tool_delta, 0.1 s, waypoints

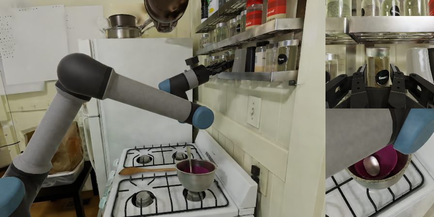R 271 -25 704, 93 -35 11, 12 0 -99, 39. Camera 517, -1 22 98, 100 4 0

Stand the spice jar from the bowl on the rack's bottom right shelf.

R501499502500490500461
